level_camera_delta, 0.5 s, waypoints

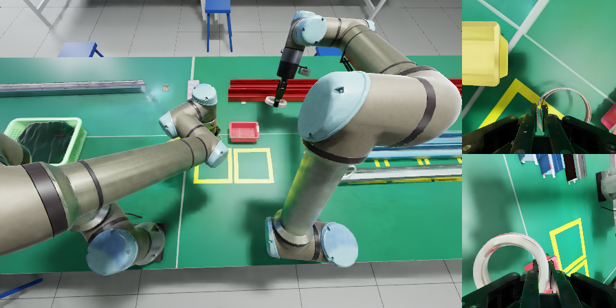R 216 607 499, -15 84 -53, -23 -55 -80, 15. L -100 703 339, -7 100 -6, 78 9 62, 9. Camera 771, 1 93 38, 100 -1 0

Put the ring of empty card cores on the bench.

R500500500500500500485 L500533500500500500491
